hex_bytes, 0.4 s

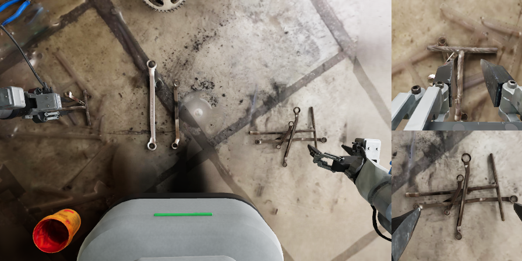R 410 584 -70, 1 93 36, 100 0 -1, 101. L -358 686 45, 26 96 4, 15 0 -99, 30. Camera 789, 6 100 -4, 100 -6 0

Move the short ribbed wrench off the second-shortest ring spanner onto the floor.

80080080080080080000078A7EA7D47DA7FD870B40
